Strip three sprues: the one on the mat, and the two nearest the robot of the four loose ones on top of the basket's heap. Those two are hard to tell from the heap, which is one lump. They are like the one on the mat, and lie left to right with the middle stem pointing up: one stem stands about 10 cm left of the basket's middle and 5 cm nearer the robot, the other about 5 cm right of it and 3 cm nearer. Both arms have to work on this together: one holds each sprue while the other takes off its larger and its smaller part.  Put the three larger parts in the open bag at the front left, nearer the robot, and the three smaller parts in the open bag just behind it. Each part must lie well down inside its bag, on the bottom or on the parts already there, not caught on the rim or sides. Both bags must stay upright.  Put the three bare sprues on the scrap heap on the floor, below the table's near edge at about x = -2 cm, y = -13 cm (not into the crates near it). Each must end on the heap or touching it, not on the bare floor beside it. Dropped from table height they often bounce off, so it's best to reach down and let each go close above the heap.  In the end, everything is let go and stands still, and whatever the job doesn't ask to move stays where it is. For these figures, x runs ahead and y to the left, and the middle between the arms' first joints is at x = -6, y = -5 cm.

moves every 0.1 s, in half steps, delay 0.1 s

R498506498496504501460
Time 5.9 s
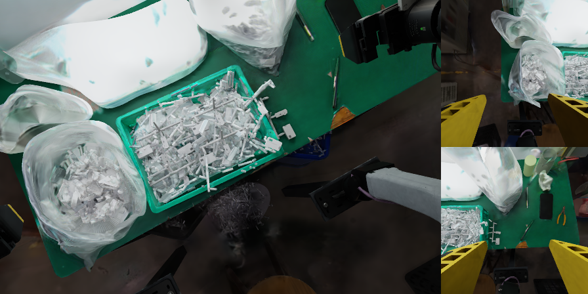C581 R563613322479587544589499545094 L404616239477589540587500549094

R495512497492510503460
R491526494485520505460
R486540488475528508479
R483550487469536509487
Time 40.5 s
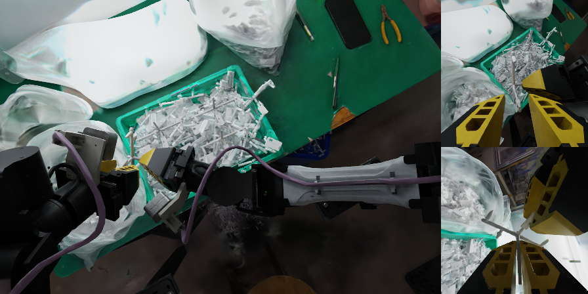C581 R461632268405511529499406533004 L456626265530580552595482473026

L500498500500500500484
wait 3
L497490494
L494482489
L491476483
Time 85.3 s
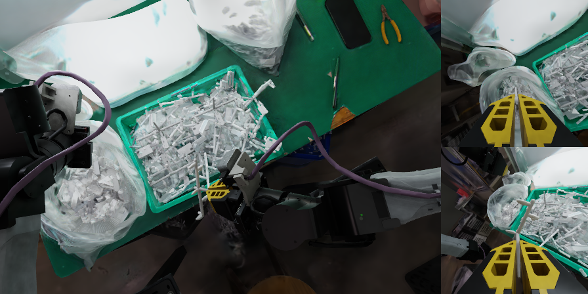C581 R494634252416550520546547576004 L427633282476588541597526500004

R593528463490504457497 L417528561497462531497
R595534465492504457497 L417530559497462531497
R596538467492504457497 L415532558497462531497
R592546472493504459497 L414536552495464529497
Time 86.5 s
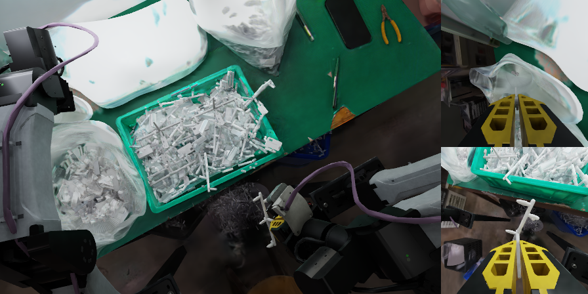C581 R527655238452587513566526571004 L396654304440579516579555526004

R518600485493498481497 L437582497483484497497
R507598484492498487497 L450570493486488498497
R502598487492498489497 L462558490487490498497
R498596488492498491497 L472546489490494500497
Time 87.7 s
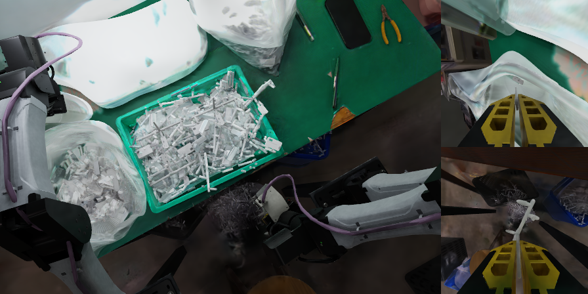C581 R531700238471595512572514568004 L384669305440580507578556528004

R492590489491494497497 L489530494494498499497
R492592491491494497497 L490530492494496499497
R492590491491494497497 L490530492493496497497
R492590491491494497497 L490530492493496497497
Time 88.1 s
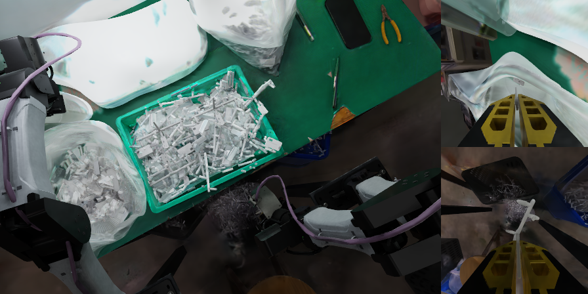C581 R531715239474596511572512568004 L383669305440580507578556528004

R494588491491494495497 L492528491494496499497
R490588490489494498497 L495516493
R488586488489494498497 L497502496
R490588490491494497497 L500496498
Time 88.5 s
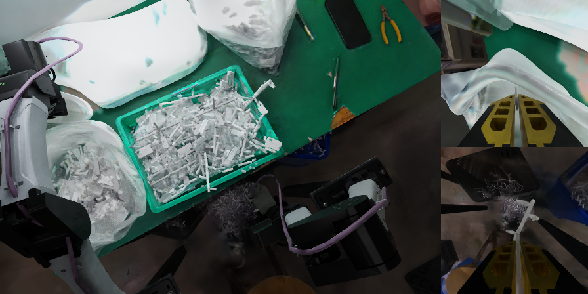C581 R531730239478597509573510568004 L382673304441580504578556527004

R494590491491494495497 L500496498
R501590494493494493497 L500496500
R508592497492494491497 L500496500
R510592498494494491497 L500494500
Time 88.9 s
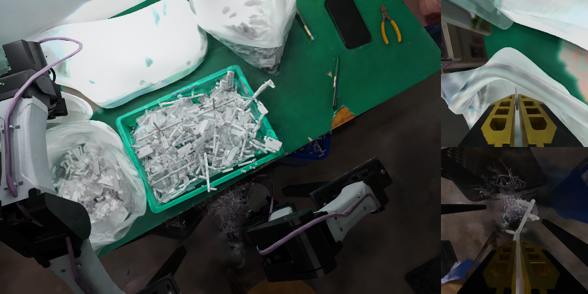C581 R528745239479598507573511568004 L382673304441581504578556528004

R514592500494494489497
R518592501496494489497
R523592502496494487497
R525592504495494485497
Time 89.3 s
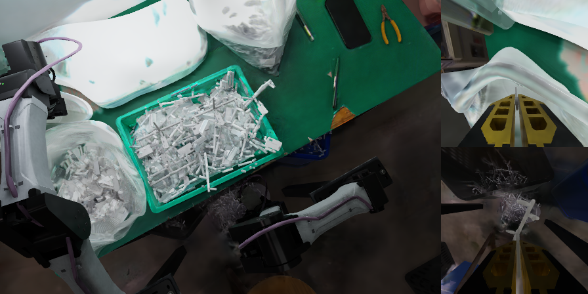C581 R526759238481598505573511568004 L382673304440580503578556528004

R532594507497494482497
R536596508497494482497
R540596507497494480497
R544596510499494480497
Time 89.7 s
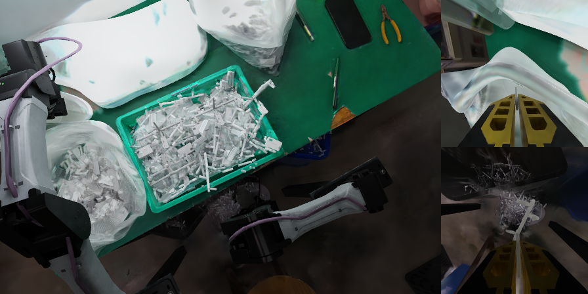C581 R523773238482598503573511567004 L382673304440580503578556528004

R544596510498494478497
R549596512498494478497
R553596511498494476497
R557598512497496474497
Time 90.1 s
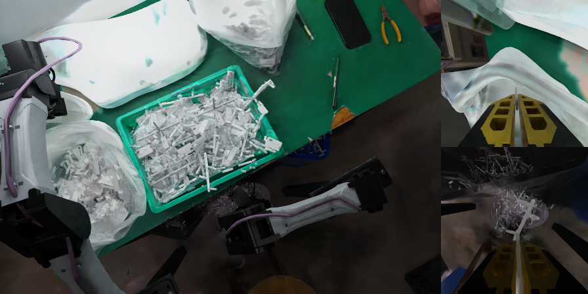C581 R522788238484599502573511568004 L382673304440580503578556528004

R559596512497496474497
R563590513499494474497
R565578513499494474497
R565566513500494476497
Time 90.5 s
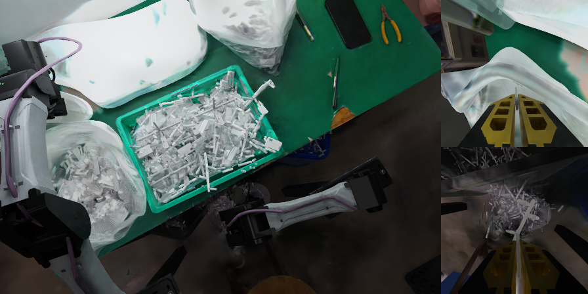C581 R522802238488599501573508567004 L382673304440580503578556528003

R563554511500496476497
R563546513500496478497
R565540511498496478497
R565532511499496480497
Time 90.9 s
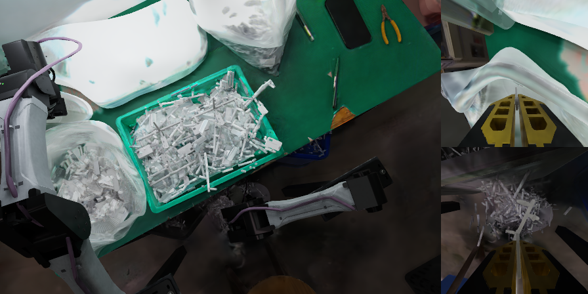C581 R522809239491600500573506568004 L382673304440580503578556528003

R565530511499496480497
R563530509499494480497
R559530510499496482497
R559530510499496482497
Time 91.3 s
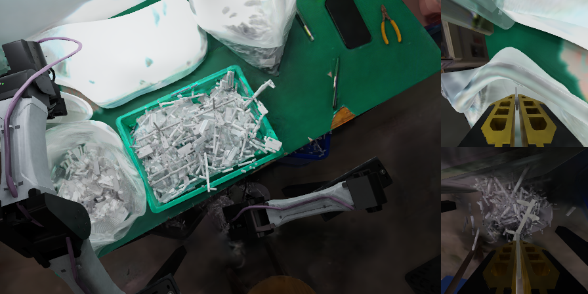C581 R522812239492600500573506568004 L382673304440580503578556528003

R561528510499496482497
R563524509499496482497
R563518509499496482497
R561514510499496482497
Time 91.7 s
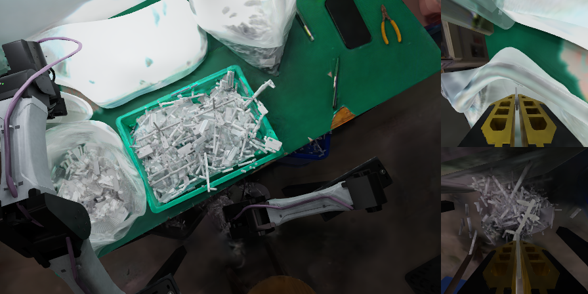C581 R522815239493600500573505568004 L382673304440580503578556528003

R559512510499496484497
R558512508499496484497
R556512508499496484497
R554512509500496486497
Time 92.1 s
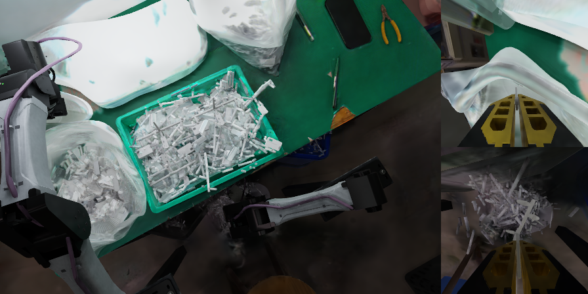C581 R524815239495600500573504568004 L382673304440580503578556528003

R540508507500498490497
R519502503
hold
R491498497
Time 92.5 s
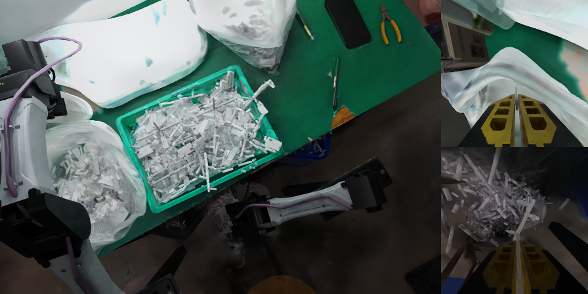C581 R530816240500600500572500569004 L382673304440580503578556528003

R491498497
R491498497
R491498497
R491498497
R491498497
R491498497
R491498497
R493498497
R494498499500500502531 L500500500500500500514
R492498499500500502531 L500500500500500500513
R494484499500498502522 L508488501502502500510
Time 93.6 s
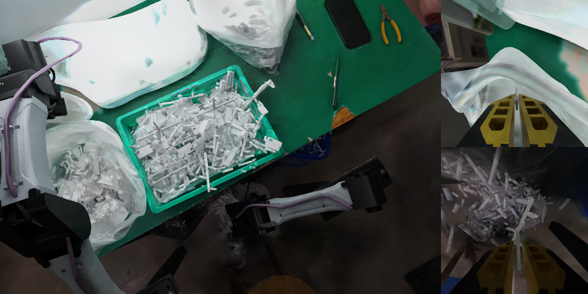C581 R530816240500600499572500569022 L382673304440580503578557528010

R494472499 L518476499
R494444499502494502500 L528462497504504499500
R485424497501492504500 L538446495504504501500
R479412494501490506500 L544432494506504501500
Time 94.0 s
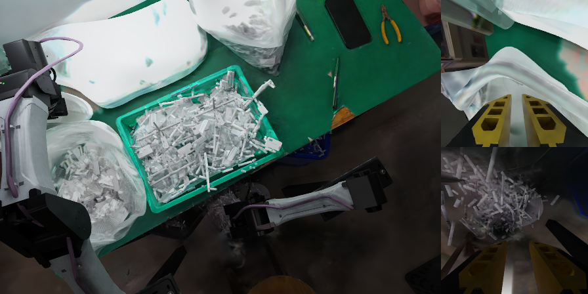C581 R532811241502600500572498569033 L383672304440580504578557527015

R474412492501488508500 L545430492508502501500
R479414494501488508500 L542436485506502501500
R485414495503486508500 L539442479506500499500
R491414495505486505500 L536446473504502497500
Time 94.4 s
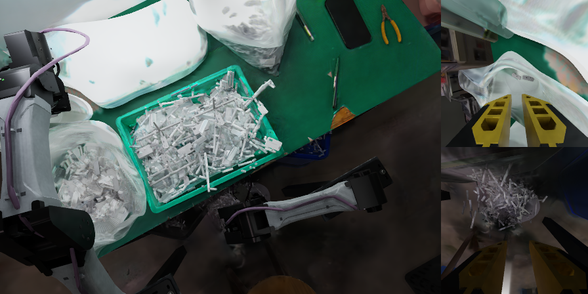C581 R530796240501600500570499571033 L390662305440579509578556527015

R491414495505484505500 L536448471505504495500
R489414496503486506500 L537452465506506491500
R489414498503486506500 L538454461508508486500
R491414497505486505500 L538454461509510482500
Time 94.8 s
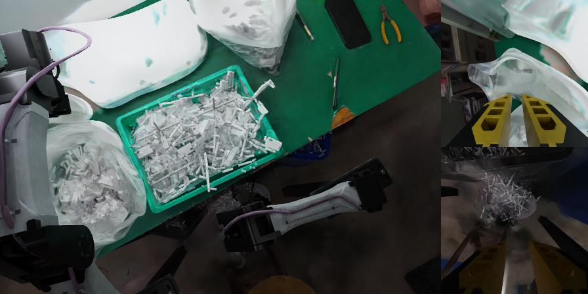C581 R530782240500600501566499575033 L395654301441580512579555527015

R493414497505484505500 L536456463513512480500
R495414497505484503500 L536462463512514478500
R498414500504486501500 L536466463512516478500
R502414502506486501500 L532466464512518476500
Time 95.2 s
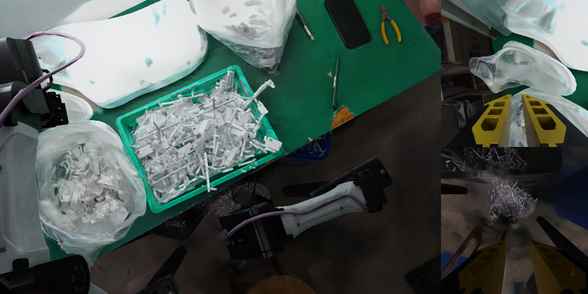C581 R529767239497600501562501578033 L400647294448584518585546526015

R506414501506486499500 L528466463512518476500
R509414503506484499500 L526466461512516476500
R509414503506486497500 L530466460512518476500
R511414504508486497500 L534468460512518476500
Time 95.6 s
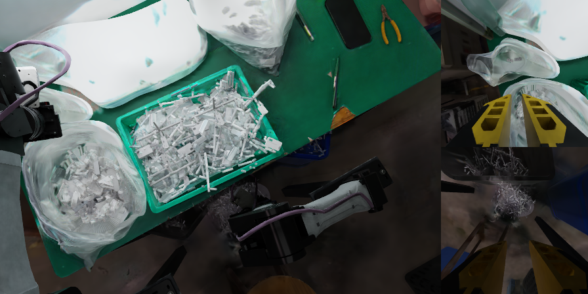C581 R528753238494600502558502581033 L404640288459587527590536523015

R513414502508486497500 L535470457510518476500
R517414503507484495500 L535472455508518476500
R519416505509484494500 L535472455508520474500
R517416507509486494500 L536474453508520474500
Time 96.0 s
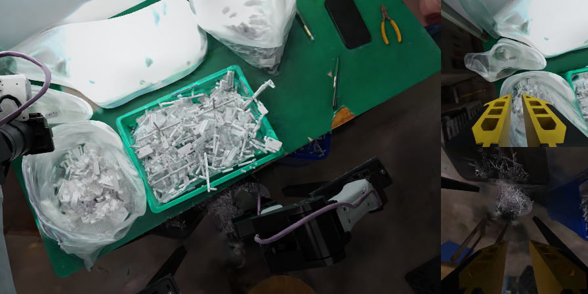C581 R528738238493600502554502584033 L408634283469588535595526519015

R519416507509486492500 L536474451508520474500
R524416508509486492500 L540474450508520474500
R526416510510486490500 L540474452508520474500
R528416509510484490500 L541474454508520474500
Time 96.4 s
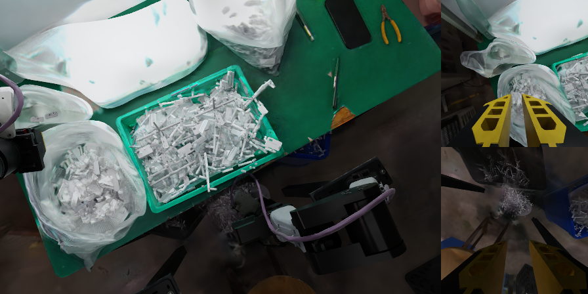C581 R526723237490599503550503587033 L411627276480589541598516515015

R530418511510486490500 L541476454508520474500
R528416509510486490500 L539480459506520477500
R524416508510486490500 L536484463506518479500
R519414507510486490500 L530494476503514483500
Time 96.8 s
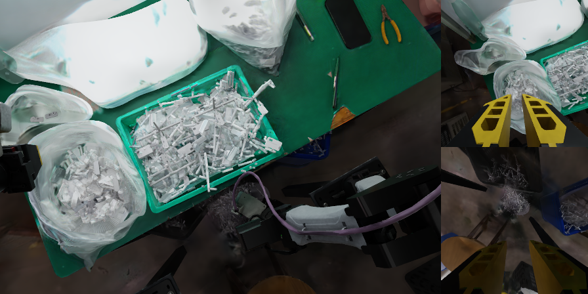C581 R528709237490599504545501589033 L415622270490588546599506509015

R515412505509486492500 L522502486502512487500
R517410507509484492500 L517506493500510490500
R517410507509484492500 L511506496501508492500
R517410507509484492500 L510506496501506494500
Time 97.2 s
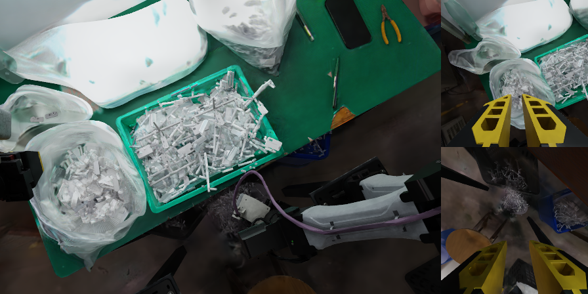C581 R528695237489599504541500591033 L417621268495588547600502506015

R517408505509486492500 L508506497501504494500
R515408505509486494500 L506506497501504496500
R515408505509486494500 L504504497
R510408508509486494500
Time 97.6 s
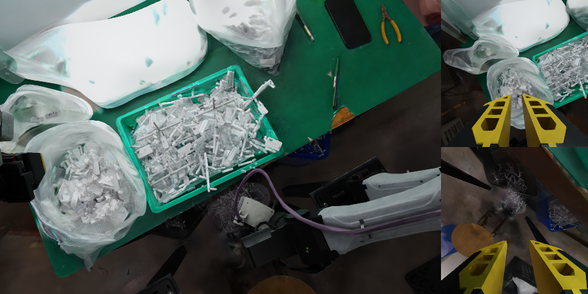C581 R528681237489599505536499593033 L417622267498588547600500504015

R504408511509486494500 L502496502
R495410515509484494500 L500496502
R487412520510484496500
R476418527510484496500 L499500504
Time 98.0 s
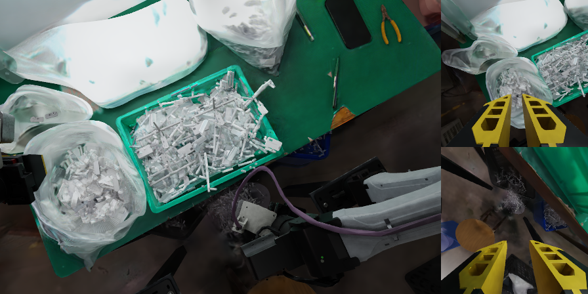C581 R526667236488599506530498595033 L418621267499588547600499504015

R465426533509486494500
R452442537509486494500
R443454536509486492500
R438466537507486495500
